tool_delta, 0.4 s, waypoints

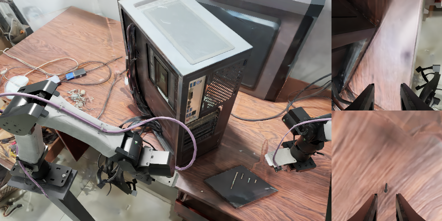R 425 795 370, 1 100 -1, -20 2 98, 18. L -34 763 358, 25 89 38, -39 45 -80, 26. Camera 827, 0 79 61, 100 0 0

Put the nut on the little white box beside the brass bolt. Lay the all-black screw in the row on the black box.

R500499509499501505499 L629501520490508484499
